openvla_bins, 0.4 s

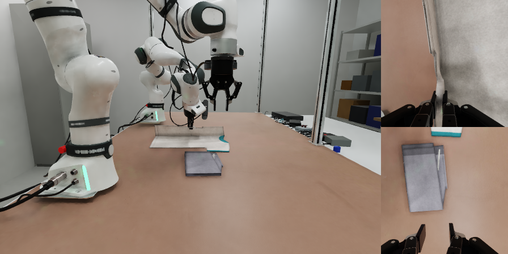R 107 -68 761, 0 98 21, 100 1 -2, 40. L 3 -1 1263, 1 65 76, -7 76 -65, 12. Camera 340, 0 -98 -21

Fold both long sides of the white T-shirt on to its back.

128 128 128 128 128 128 114 128 126 127 127 128 128 86
